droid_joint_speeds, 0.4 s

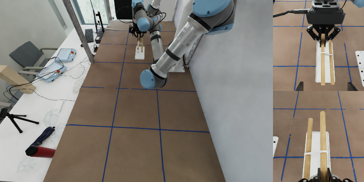R joints 39 -58 114 -80 124 -14, 408 -71 261, 1 43 -90, 100 -2 1, 17. L joints -48 -133 -122 -80 -133 19, 411 83 397, -1 -42 -91, -100 1 1, 87. Camera 380 1056 917, 3 -57 -82, -100 -4 -1

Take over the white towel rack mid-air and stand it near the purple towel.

[0.00, 0.00, 0.00, 0.00, 0.00, 0.00, 1.00, -0.02, -0.01, -0.02, 0.04, -0.02, 0.02, 0.00]
